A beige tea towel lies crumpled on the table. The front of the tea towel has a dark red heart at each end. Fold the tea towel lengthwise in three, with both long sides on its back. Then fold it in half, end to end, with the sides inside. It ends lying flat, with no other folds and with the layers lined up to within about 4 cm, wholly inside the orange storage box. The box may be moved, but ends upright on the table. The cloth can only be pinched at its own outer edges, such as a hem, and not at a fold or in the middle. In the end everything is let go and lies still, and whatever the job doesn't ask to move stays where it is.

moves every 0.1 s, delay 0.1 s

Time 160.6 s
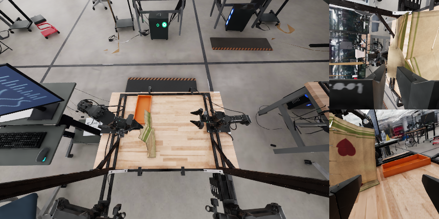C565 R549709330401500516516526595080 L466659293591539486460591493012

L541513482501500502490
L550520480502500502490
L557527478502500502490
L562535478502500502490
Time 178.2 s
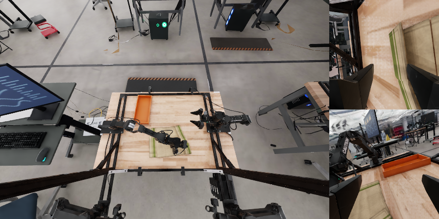C565 R549709330401500516516526595080 L543747275581556481444583507043

L517496499
L515495499
L512494500
L504486500500500500492
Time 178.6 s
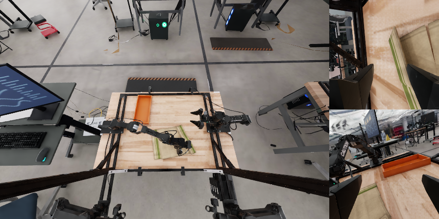C565 R549709330401500516516526595080 L550745275582554481446584507043

L499477500500500500492
L498483499500500500495
L500493500
hold
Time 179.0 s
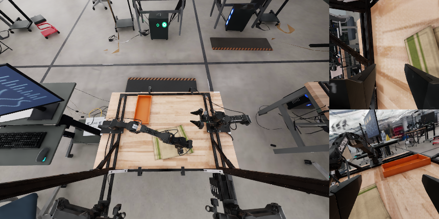C565 R549709330401500516516526595080 L551739275582554480446584506037

hold
hold
L497501500
L492501501500501503500
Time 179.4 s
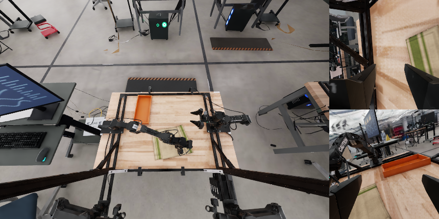C565 R549709330401500516516526595080 L550740275581555481446584507037

L484504503501501506500
L474505504501502509500
L464507506500502512500
L455508507500502515500
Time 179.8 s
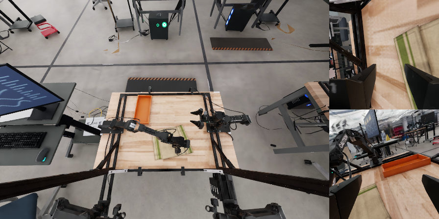C565 R549709330401500516516526595080 L543741276576562480438578509037

L447509510500502516500
L439510511500502517500
L431512513499501519500
L426512515499501519500
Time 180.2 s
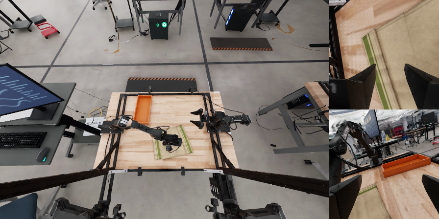C565 R549709330401500516516526595080 L520743280560577477423563510037

L422513516499501519500
L420513516500501519500
L420513516500500519500
L424513516499499517500
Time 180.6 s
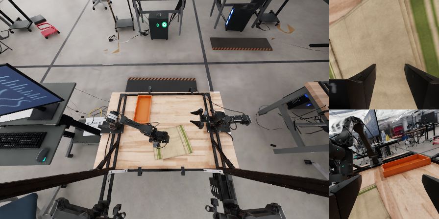C565 R549709330401500516516526595080 L485747287534591476408537510037

L429512514499500515500
L437512512500500514500
L448510510500499512500
L462507508500499508500
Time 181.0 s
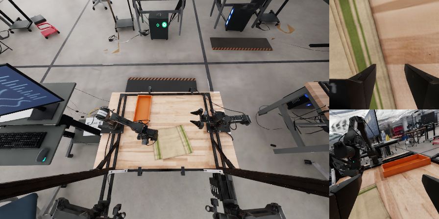C565 R549709330401500516516526595080 L462750291519595476403521509037

L478504505500500505500
L491502502
L498500501
hold
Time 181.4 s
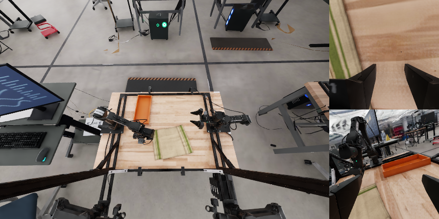C565 R549709330401500516516526595080 L454751292513596475402515508037

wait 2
R499501498503499498500 L501500500500499500500
R498501497505498495500 L502500499500498500500
R497502494510496491500 L503500498
R496503492513495488500 L504500498500498500500
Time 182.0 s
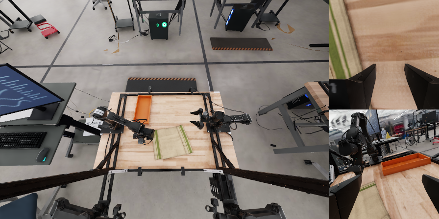C565 R549710329401504515515521597080 L454751292513596475401515507037

R495504491514494487494 L504500499
R495504491514493488494 L504500499500498500500
R495504492514493488494 L503500498
R495504491514492488500 L503501498500498500500
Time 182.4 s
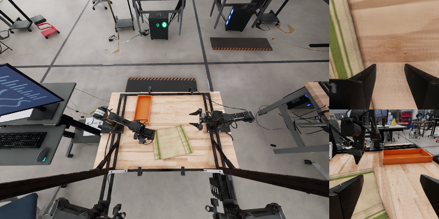C565 R546712325403521507507497600074 L455751291514596476401515505037

R495504491513492488500 L503500498
R495506491513492488500 L504500499
R495506490513491488495 L504500498500498500500
R495506490513490488495 L504500498
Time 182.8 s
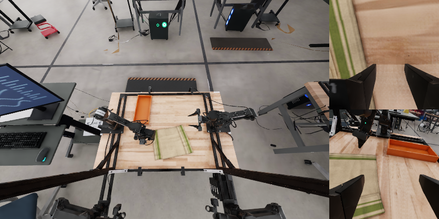C565 R545713322406535503496481598072 L457751291514596476401515503037

R495506490513490489495 L504501498500498500500
R495506490513490489500 L505500498
R495507490512489489500 L506500498500497499500
R495508491512489489500 L507500497500496499500
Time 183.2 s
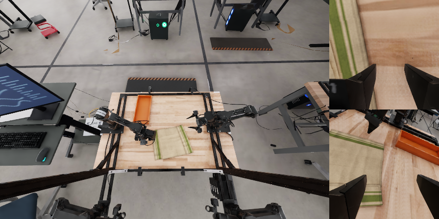C565 R542717318414552498476464590067 L458751290515596476401516501037

R494508490512488489495 L506500497500496500500
R494507489511488489495 L506500497
R495508490511488489494 L507500497500497500500
R495509490511487489500 L507500497500497500500
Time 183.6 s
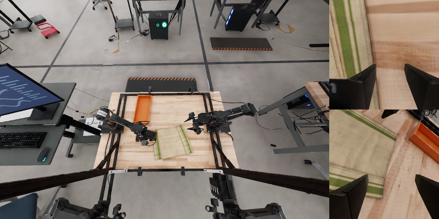C565 R540721314424565494457458580062 L460751289516596477401516497037

R495509490510486489500 L507500496500497500500
R496509489509486490500 L506501496500497500500
R498506493505492494500 L504500498
R497507493505492494495 L504500498500498500500
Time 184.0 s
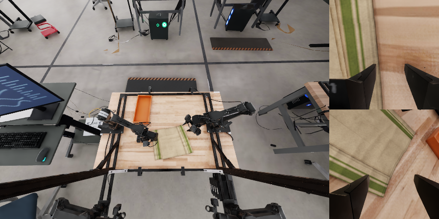C565 R538724310436576490438456565059 L463752287517596477402516492037

R496509492507489492495 L506500498500497500500
R497506494506491494500 L504501498
R498507494505491494500 L504501498500498500500
R498509492506489492500 L505500497501498500500
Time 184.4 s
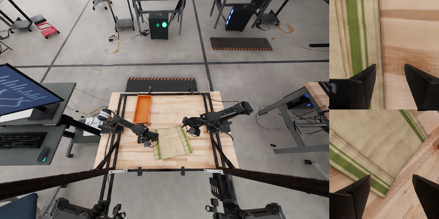C565 R537727307444582489427457553055 L464752287518596478402516490037

R498507493505491493500 L505500498
R498507493504491493495 L503500498500498500500
R497510492505489492495 L503501499
R498508494504490494500 L503500499
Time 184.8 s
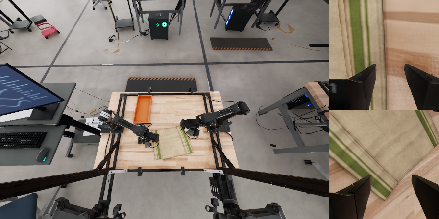C565 R536731304455588488416463540052 L466752286518596479402516488037

R499508493504490494500 L503500499500498500500
R498510492504489492500 L503500499
R498509493504490493500 L502501499
R499509494503490493495 L502500499
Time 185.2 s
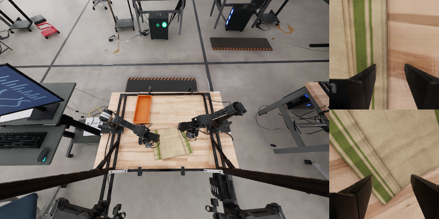C565 R536735301466593487408469524050 L467752285519596479402516485037

R499511492503489493495 L503500499500499500500
R499509493503490494500 L503500499
R500509494503490494500 L502500499500499500500
R500510494502489493500 L502500499
